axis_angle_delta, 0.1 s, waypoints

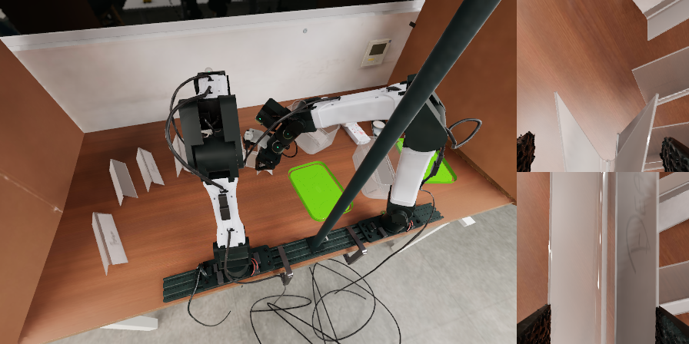R 290 99 115, 23 40 -88, 86 -50 0, 57. L 348 208 139, -1 0 -100, 87 -50 -1, 76. Camera -168 234 667, 59 -16 -79, -26 -96 0

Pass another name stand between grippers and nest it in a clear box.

right position: -2.6 -6.0 1.0; rotation: 0.78 -0.40 0.48 1.8; gripper: 5.3
left position: 3.6 0.3 -1.2; rotation: 0.06 -0.08 -0.99 10.8; gripper: 7.6
